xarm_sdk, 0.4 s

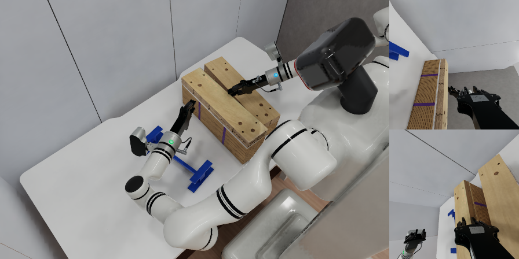R 379 -60 172, 56 68 -47, -4 -55 -84, 24. L 365 157 279, 42 -90 -9, 1 -10 99, 23. Camera -90 553 1032, 42 -38 -82, -67 -74 0
right.set_servo_cartesian([379.1, -59.8, 172.4, -119.4, -16.0, -30.4])
right.set_gripper_position(338)
left.set_servo_cartesian([365.2, 157.1, 278.9, 95.4, -1.9, 24.7])
left.set_gripper_position(329)

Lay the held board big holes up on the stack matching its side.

right.set_servo_cartesian([377.2, -78.7, 183.9, -119.3, -15.9, -30.4])
right.set_gripper_position(342)
left.set_servo_cartesian([365.3, 157.3, 278.9, 95.4, -1.9, 24.6])
left.set_gripper_position(339)
